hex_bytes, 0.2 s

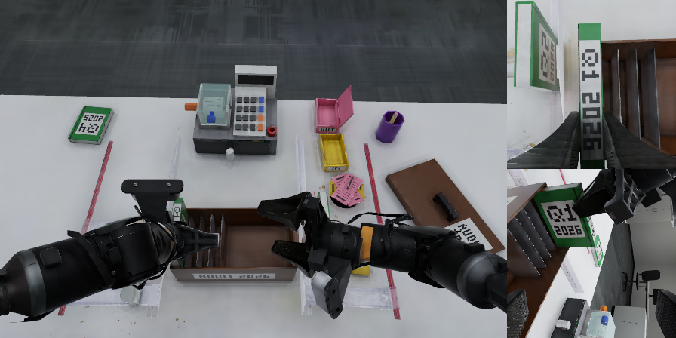R 32 502 211, -87 33 36, -25 -93 25, 92. L -134 556 221, -2 90 43, 100 2 0, 16. Camera 692, 0 84 54, 100 0 0

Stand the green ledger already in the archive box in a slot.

8008008008008008001327D1811846800800800FFF
